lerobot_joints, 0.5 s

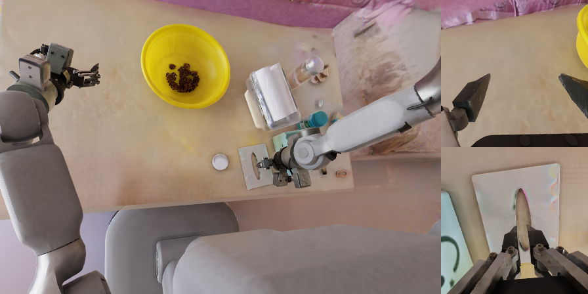R joints -147 -64 40 112 -32 -10 -20, 235 -251 30, 0 -1 -100, -15 99 -1, 14. L joints 65 -78 -48 -93 11 28 43, 532 321 133, 77 -25 -59, -31 -95 1, 88. Camera 151 200 850, 17 -34 -92, -7 -94 33
{"right_j1.pos": -147.1, "right_j2.pos": -64.2, "right_j3.pos": 40.0, "right_j4.pos": 111.6, "right_j5.pos": -32.4, "right_j6.pos": -9.9, "right_j7.pos": -19.6, "right_grip.pos": 16, "left_j1.pos": 64.6, "left_j2.pos": -78.3, "left_j3.pos": -48.1, "left_j4.pos": -92.7, "left_j5.pos": 11.0, "left_j6.pos": 27.9, "left_j7.pos": 42.6, "left_grip.pos": 100}

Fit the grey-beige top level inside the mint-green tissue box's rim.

{"right_j1.pos": -149.7, "right_j2.pos": -64.9, "right_j3.pos": 40.9, "right_j4.pos": 109.3, "right_j5.pos": -32.5, "right_j6.pos": -10.3, "right_j7.pos": -19.3, "right_grip.pos": 16, "left_j1.pos": 64.6, "left_j2.pos": -78.3, "left_j3.pos": -48.1, "left_j4.pos": -92.7, "left_j5.pos": 11.0, "left_j6.pos": 27.9, "left_j7.pos": 42.6, "left_grip.pos": 100}
